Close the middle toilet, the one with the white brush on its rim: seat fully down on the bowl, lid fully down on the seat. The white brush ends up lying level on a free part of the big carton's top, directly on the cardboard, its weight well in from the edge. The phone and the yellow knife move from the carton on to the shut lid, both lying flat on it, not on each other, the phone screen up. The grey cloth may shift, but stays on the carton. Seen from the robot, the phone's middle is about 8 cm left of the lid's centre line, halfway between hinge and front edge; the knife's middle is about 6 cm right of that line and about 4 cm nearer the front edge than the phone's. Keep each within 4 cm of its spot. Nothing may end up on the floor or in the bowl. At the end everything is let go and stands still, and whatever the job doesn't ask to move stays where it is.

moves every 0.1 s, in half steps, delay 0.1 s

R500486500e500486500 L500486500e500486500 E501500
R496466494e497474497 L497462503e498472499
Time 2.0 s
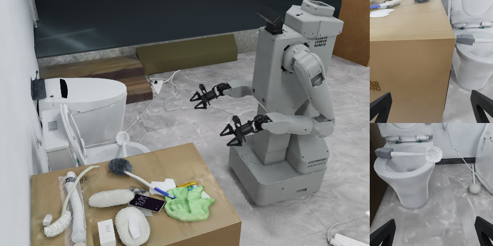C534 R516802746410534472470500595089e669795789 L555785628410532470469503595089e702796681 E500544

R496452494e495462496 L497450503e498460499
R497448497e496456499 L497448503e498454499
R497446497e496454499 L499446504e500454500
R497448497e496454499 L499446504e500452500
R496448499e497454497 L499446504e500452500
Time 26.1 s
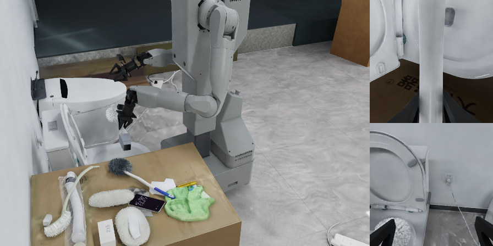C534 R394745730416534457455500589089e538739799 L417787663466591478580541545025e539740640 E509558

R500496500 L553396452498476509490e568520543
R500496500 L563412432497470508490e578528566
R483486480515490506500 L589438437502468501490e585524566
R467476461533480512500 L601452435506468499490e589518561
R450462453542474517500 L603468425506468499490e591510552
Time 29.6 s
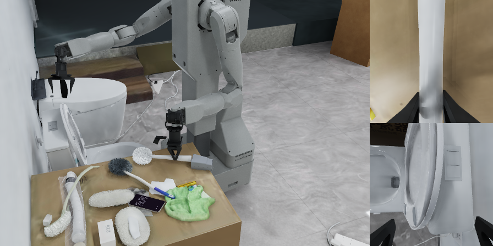C534 R337741674502585447408481466089e414703777 L493785589501597476512524596025e564748681 E509558

R502498497 L500496500
R502496497 L500496500
R502496497 L500496500
R502494497
R501496498 L500496500
R500496500 L500496500
R500496500 L500496500
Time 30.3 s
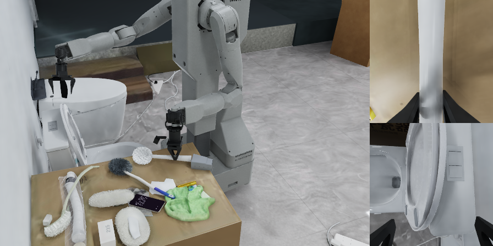C534 R338741673502585447408481466089e414703777 L493785589501597476512524596025e564748681 E509558

R500496500
R500496500 L500496500
R500496500 L500496500
R500496500500500500475 L500496500500500500531
R500496500500500500475 L500496500500500500531
R500496500500500500488 L500496500500500500527
R500496500 L500496500502500501507
R500494500
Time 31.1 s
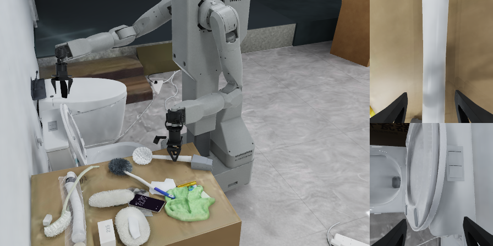C534 R338741673502585447408481466064e414703777 L493785589501597476512524596053e564748681 E509558

R500494500
R500494500
R500512490 L498466509496494515500
R501528478 L498436516492490527500
R504544468 L516408509491484538500
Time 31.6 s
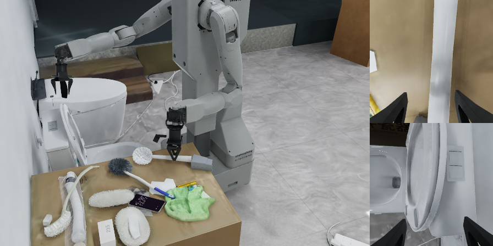C534 R337743673503585447408481466064e414703776 L492780587496596472509528596053e564748682 E509558

R507548463 L529414511496482542500
R508542466 L563440472503482532500
R505534474 L587468440509486524500
R502524481 L595484419511488518500e546492445
R500520487 L596482412510488517500e556490432
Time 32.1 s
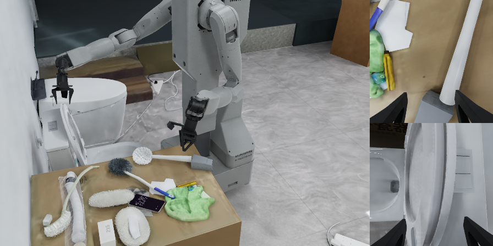C534 R339755665503585447408482465064e416706768 L507764578469591472484524596053e567747687 E509558

R499508492 L592482414510490517500
L599486414511488516500
R498496499 L551520438509492512500e519490454
R499496502 L502546454504498508500e508492466
R497496500 L482554477
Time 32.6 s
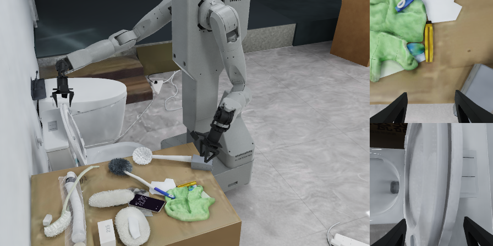C534 R339757663504585447408482465064e417706766 L523765559460588474475517595053e574746674 E509558

R497494500 L485546486
R499494502 L488522496
R500496500 L492504501
hold
R499496502
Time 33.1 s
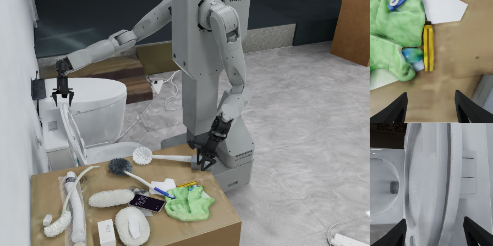C534 R339757664504585447408482465064e417706766 L522772558460588476475515596053e573746673 E509558

R500496500
R500496500
R500496500
R500496500
R500496500
R500496500
R500496500
R500494500
R500496500
R514494505500500503466
R526492509498500506466
R550494517496498509480
R566504535497498508500
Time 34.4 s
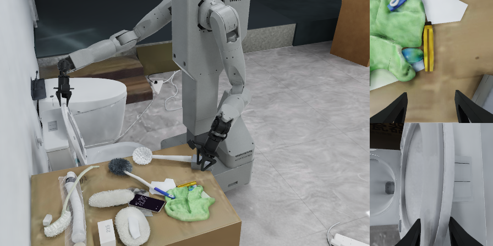C534 R342754663497584445409475466029e419709771 L522772558460588476474515596053e573746673 E509558

R585512544497498510500
R565516536500500507500
R571520538498498509500
R550516530
R572520534498498506500
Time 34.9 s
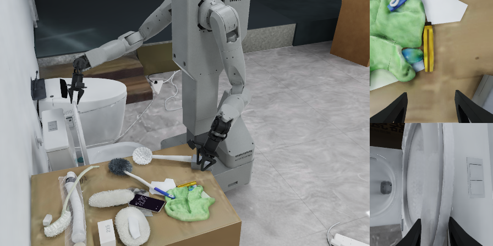C534 R355754669488581442413464467031e425716787 L521772558460588476475515596053e573746673 E509558

R552518527
R574522531497498508500
R554518525
R572526531498498509500
R552522524
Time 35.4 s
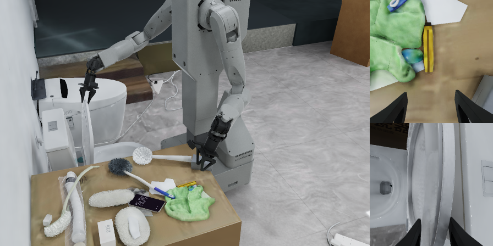C534 R367757674482577439416456469031e433721800 L521772558460588476475515596053e573746673 E509558

R569526532498498509500
R551522526
R566530532497500510500
R577542537495500514500
R563530530496500512500
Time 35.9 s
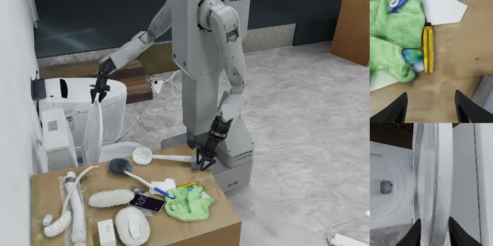C534 R381761679472571435422443472031e444724811 L521772558460588476475515596053e573746673 E509558

R574548535500498507500
R580554537496498515500
R586558539493500520500e580510557
R593574542495500516500e585510554
R593582540494500515500
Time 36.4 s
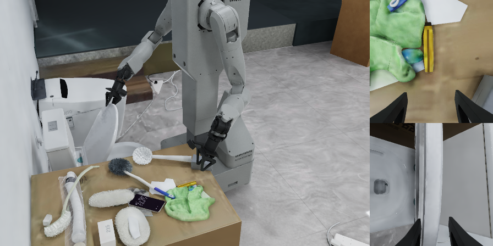C534 R398774687462563432432431475031e458727823 L521772558460588476475515596053e573746673 E509558

R590582537494498515500
R580584533495498514500
R570584530495500514500
R561588528495500514500
R553584520494500515500
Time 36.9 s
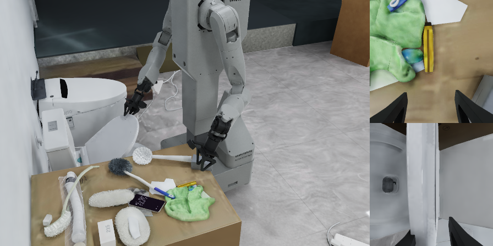C534 R418795695456555429441422476031e474729830 L521772558460588476475515596053e573746673 E509558

R544586518494502515500
R539586514494502515500
R534590511494502515500
R530590507492502517500
R522590504492502517500
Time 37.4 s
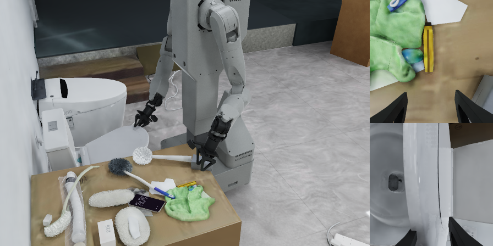C534 R429820700448545427453414480031e485735825 L521772558460588476475515596053e573746673 E509558

R519590502491500516500
R511576496493500512500
R503560490494500511500
R495534484493500510500
R493520482491500508500e512514447
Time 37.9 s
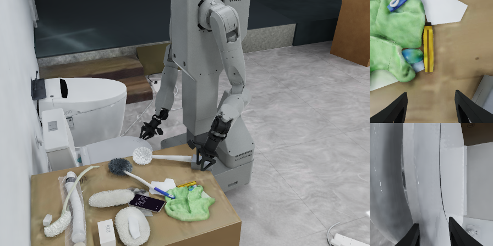C534 R434843703444537426463409482031e491742812 L521772558460588476475515596053e573746673 E509558

R493508482491500508500e510510457
R493504482492502507500
R493498482
R494494488
R496492495
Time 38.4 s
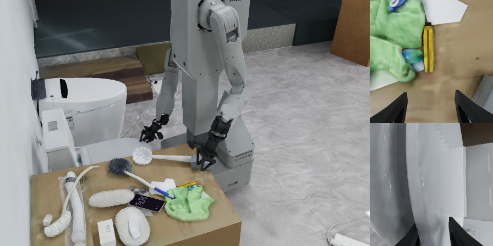C534 R434847701442532425467407486031e493744803 L521772558460588476475515596053e573746673 E509558

R496492495
R496492495
R496490495
R498492496
R498492496
R498492496
R500492497
R500492497
R498492496
R500492497
R500494497
R500494497
R498494499
R498494499
R500494497
R500494497
R512494517498500499529 L500496500500500500477
R526494535500500500529 L500496500500500500477
R548496573503500500516 L500496500500500500487
R559498604507498500500
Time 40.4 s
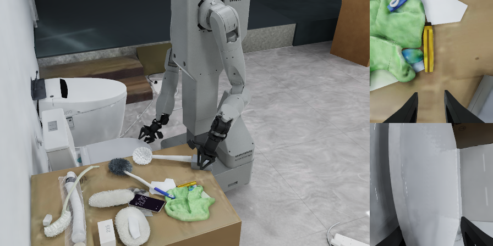C534 R435843701442527423469406490059e493743808 L521772558460588476475515596029e572746673 E509558

R535474626512496507500 L492520491500498500500
R498448629519496512500 L485546484500496500500e488498493
R474430618521494516500 L479560482e480498490
R468448586516496512500e482446587 L485536494
R470446583516496512500e480442583 L484530488502498501500
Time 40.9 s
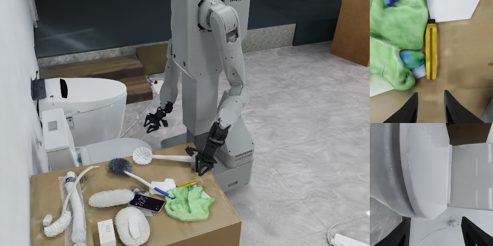C534 R437830722443527423478404483059e494733830 L519782555461589475473515595029e570747672 E509558

R492472564514498505500 L490516490
R498460566512494507500 L486516492
R499482564514498505500 L491510498
R489460574514496508500 L491516496
R489476562514498505500 L491510498
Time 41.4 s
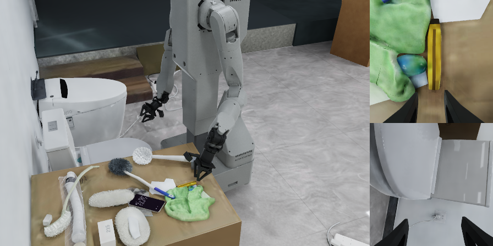C534 R433819732442528423485404476059e489723843 L517785553461588474471515595029e567747671 E509558

R483458570514496508500 L491510498
R478450583516496512500 L490510497
R483450580514496511500 L492508497
R484464575517498508500 L494500501
R493488550512500504500 L497496500
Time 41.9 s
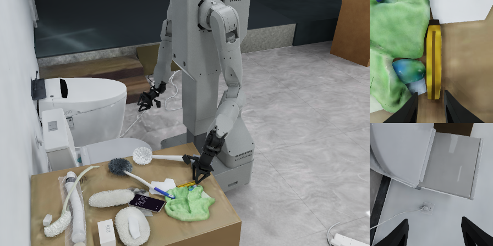C534 R427806746442527423496405469059e484712854 L516788552461589474472515595029e566747670 E509558

R502500527507500500500 L498496499
R506508515 L498496499
R505510516505500496500 L497496500
R505510516505500496500 L497496500
R505510516507502498500 L500496500
R506506512 L500496500
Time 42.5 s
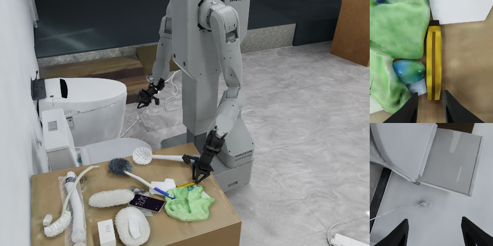C534 R426805747442528424496405468059e482708857 L516788552461588474472515595029e566747670 E509558

R504502508
R499500504
R498498503
R499496502
R499494502 L500496500
R497496500 L500496500
R499496502 L500496500
R499496502 L500494500
R500494500 L500496500
R500494500 L500496500
R500496500 L500494500
R500496500 L500500500
R500496500 L500504500
R500496500 L500506500
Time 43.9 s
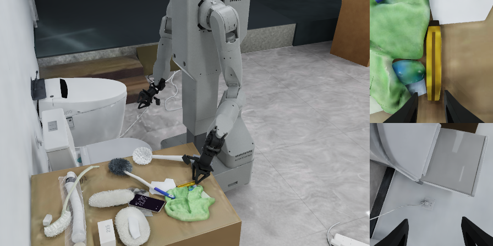C534 R427806748442530424496406466059e483708857 L516789552461588474472515595029e566747670 E509558

R500496500 L499504502
R500496500
R500496500
R500496500 L500496500
R500494500 L500496500
R500494500 L500496500
R500496500
L500496500
R500496500
R500496500 L500496500
R500496500 L500496500
R500496500 L500496500
R498494499 L500496500
R500494500 L500496500
R500496500 L500494500500500500470
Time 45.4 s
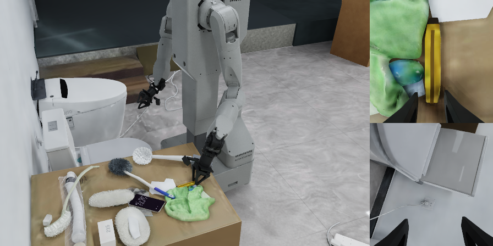C534 R427806748442530424496406466059e482708857 L516790552461588474472515595029e565747670 E509558

L500496500500500500470
R500496500 L500496500500500500484
R500494500 L500494500500500500486
R500496500 L500496500500500500486
L500494500500500500486
R500496500 L500494500
R500494500 L500496500
R500494500 L500478500
L500460500
L503436500
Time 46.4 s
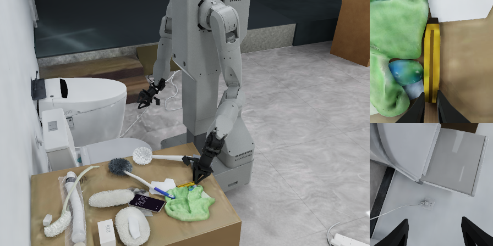C534 R427806748442530424496406466059e482708857 L515788553460588476472514595014e566747670 E509558

L502414497
L505410494
L506416495
L507452498
L507482498
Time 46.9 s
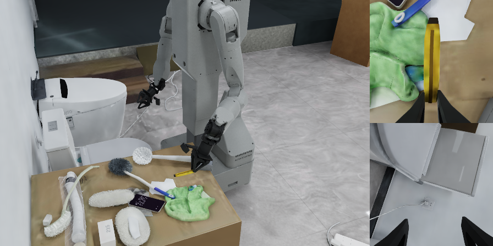C534 R427806748442530424496406466059e482708857 L514770553459588475472514595014e568746667 E509558

L506496499
L504500501
L504500501
L504500501
L504498501
hold
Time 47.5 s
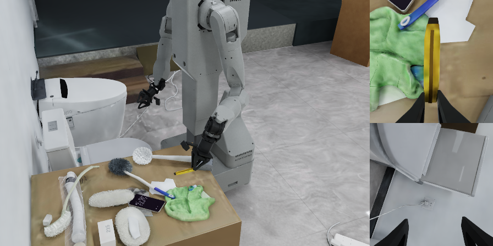C534 R427806748442530424496406466059e482708857 L514769552460588475473515595014e569746666 E509558

L500496500
L500496500
L500494500
L500494500
L500496500
L486474519499506502490
L470452537500514503490
L448438566501522506490
L432434581498524506490
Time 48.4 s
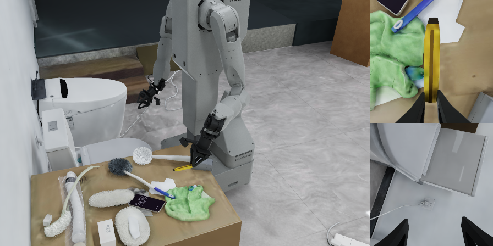C534 R427806748442530424496406466059e482708857 L511766557458588478477514596014e571746668 E509558

L424452595498522506490
L420472600500520507490e518496536
L418490606501518506490e515496544
L425498604500518503490
L423496600499516504490
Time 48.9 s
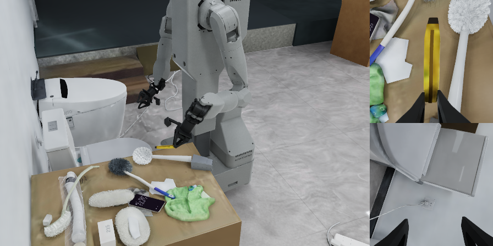C534 R427806748442530424496406466059e482708857 L489759585450586487498514599014e573746676 E509558

L419494602501516506490
L418494603501516506490
L419494602501516506490
L420494600501516506490
L419494602501516506490
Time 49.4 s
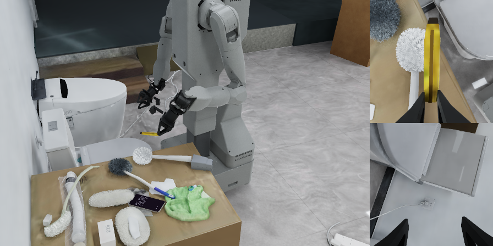C534 R427806748442530424496406466059e482708857 L470759608446584494511514598014e569747686 E509558

L418492599501514506490e482496527
L417490598501514506490e480496523
L418494599499516504490
L416496595498516506490
L415506596501514506490
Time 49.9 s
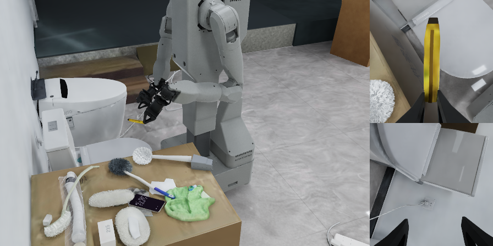C534 R427806748442530424496406466059e482708857 L448760636442581502525515596014e564747694 E509558

L417518598503514502490
L423536592503512500490e469496514
L427548588502510497490e472496511
L439570582505506494490
Re500498500 L465544544e488496496
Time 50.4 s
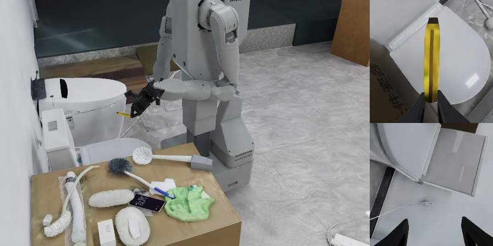C534 R427806748442530424496406466059e482708857 L430770659443582509534513593014e558747699 E509558

Re500498500 L486512515e507500470
L478528526501504498490
Re500498500 L480528510e494498485
Re500498500 L488516513e500500477
L482540531504502495490
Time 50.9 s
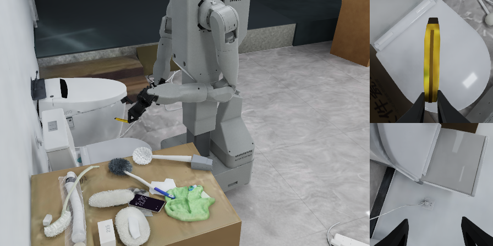C534 R427806748442530424496406466059e482708857 L426781666446584511535510593014e556747697 E509558

Re500498500 L483534512e492498491
Re500498500 L492520504e500498477
L485542524502500497490
Re498498499 L482534517e490496493
Re498498499 L492522507e498498479
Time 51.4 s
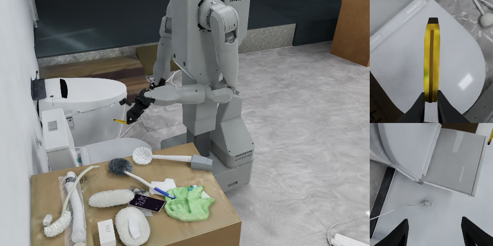C534 R427806748442530424496406466059e483708857 L423789670448585511535509593014e555747695 E509558

R498496499 L489544522504500495490
R498496499e498496499 L485536506e486496492
R500496500e500496500 L493522502e494498481
L486542522504500495490
Re500496500 L486536512e482496494
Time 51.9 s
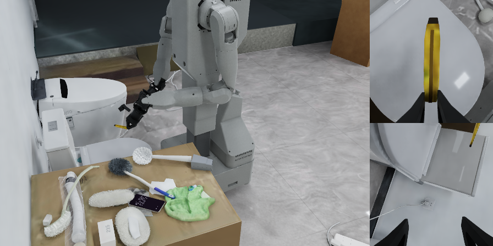C534 R427806748442530424496406466059e483708857 L421799675451586513534505594014e553748694 E509558

R498496499 L484570518503496492490
R500496500e500496500 L486540519e480496497
R503496500e500496500 L489516514e492498481
R500496500 L485538524502502497490
R500496500e500496500 L485538504e477496490
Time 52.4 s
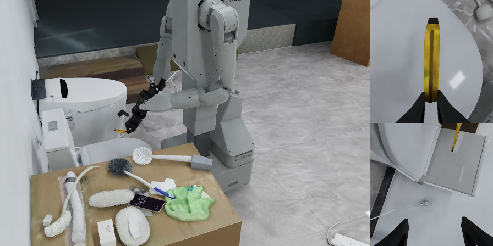C534 R428806748442530424495406466059e483708857 L419811681455588515533502594014e549748693 E509558

R500496500 L488566506501498496490
R498494499e500496500 L490536507e483496490
R497494500 L488560519502500497490
R500496500 L488562513
L487564500
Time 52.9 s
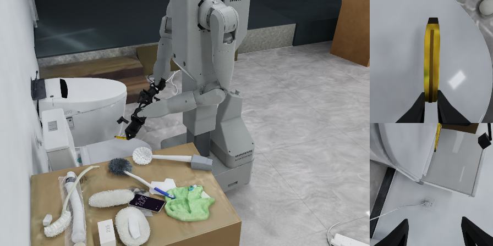C534 R428806748442530424495406466059e483708857 L417829682458590513532501595014e544747692 E509558

R500496500 L494546501
R500494500 L492530504
R500496500 L490518503e486496479
L490512500e488498473
R500496500 L491502496
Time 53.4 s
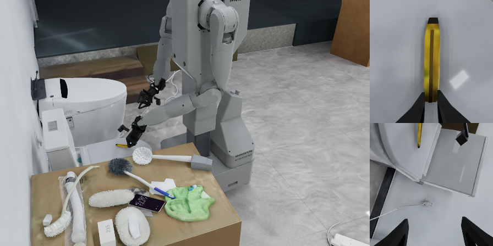C534 R428806748442530424495406466059e483708857 L417839685458590515532499595014e539747692 E509558

R500496500 L494496488
R500496500 L494494491
R500496500 L495494496
R500496500 L494492498
R500496500 L494492498
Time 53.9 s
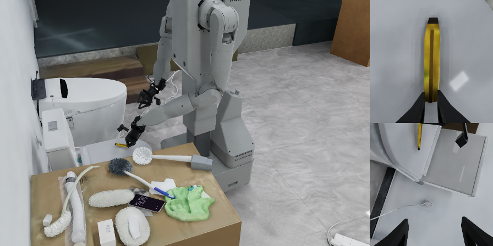C534 R428806748442530424495406466059e483708857 L417839683458589514532500595014e539747690 E509558

R500494500 L497492498
R500494500 L498494499
L500496500
hold
L500494500
L500496500
hold
hold
L500494500
L500494500
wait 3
L500496500501500498540
L500496500501500498540
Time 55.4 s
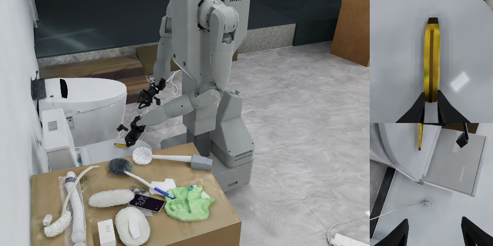C534 R428806748442530424495406466059e483708857 L416839683457589514532500595020e539747690 E509558

L498494499500500500540
L498492499500500500540
L501472498500500500536e514498481
L502450501500500500522e524500478
L498412486498502503508
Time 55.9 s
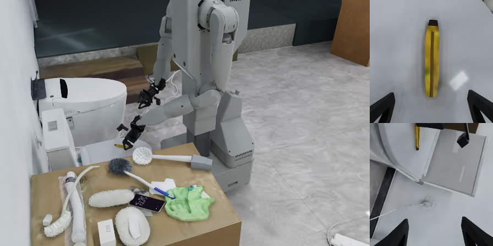C534 R428806748442530424495406466059e483708857 L416835684458589515533500595087e540747687 E509558

L494388475496506505500
L486376465497514510500
L485380446495520514500
L484380431494522515500
L477376420492522517500
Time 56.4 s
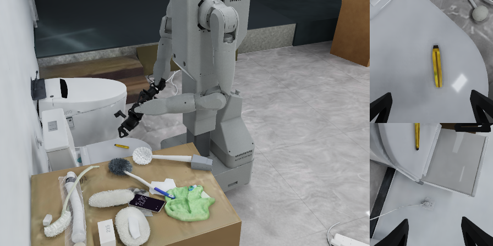C534 R428806748442530424495406466059e483708857 L414810678453586520543502590088e546748676 E509558

L471372426493522520500e497486418
L473374430493524520500e492482424
L482380427494522515500
L488382423495520514500
L497390408495516514500
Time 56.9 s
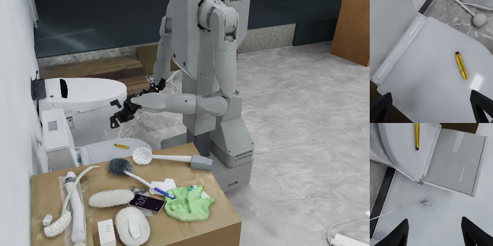C534 R428806748442530424495406466059e483708857 L408778660446580528561513579088e546744653 E509558

L510404390494512511500
L528426383496506505500
L538440383496504502500
L550460383497500498500
L558476383499496494500
